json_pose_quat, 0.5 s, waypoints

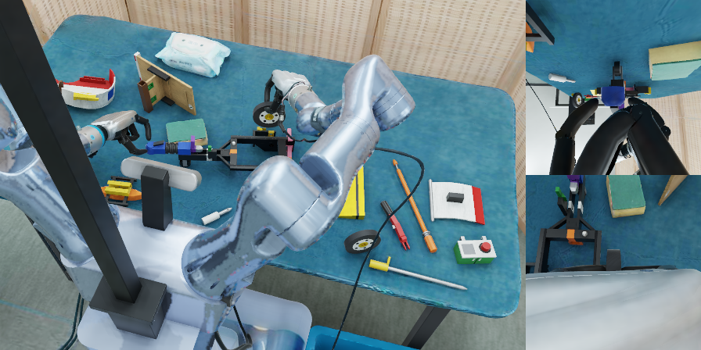R 507 -56 136, -19 62 -76, 95 32 2, 13, tips -5 100 108, -24 111 137, -25 80 84, -39 82 69, -57 80 62. L 354 201 84, 15 -82 -55, 98 18 1, 34, tips 27 92 117, 56 119 141, 46 80 85, 53 84 62, 67 80 48. Camera -353 -277 1058, 57 15 -80, 27 -96 1
{"right": {"position": [0.507, -0.056, 0.136], "rotation": [0.279, -0.545, -0.762, -0.211], "gripper": 0.013, "thumb": [-0.005, 0.100, 0.108], "index": [-0.024, 0.111, 0.137], "middle": [-0.025, 0.080, 0.084], "ring": [-0.039, 0.082, 0.069], "little": [-0.057, 0.080, 0.062]}, "left": {"position": [0.354, 0.201, 0.084], "rotation": [0.366, 0.566, 0.674, -0.301], "gripper": 0.034, "thumb": [0.027, 0.092, 0.117], "index": [0.056, 0.119, 0.141], "middle": [0.046, 0.080, 0.085], "ring": [0.053, 0.084, 0.062], "little": [0.067, 0.080, 0.048]}}

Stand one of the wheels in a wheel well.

{"right": {"position": [0.505, -0.066, 0.124], "rotation": [0.290, -0.551, -0.750, -0.223], "gripper": 0.000}, "left": {"position": [0.352, 0.212, 0.094], "rotation": [0.365, 0.565, 0.676, -0.300], "gripper": 0.041, "thumb": [0.027, 0.093, 0.116]}}
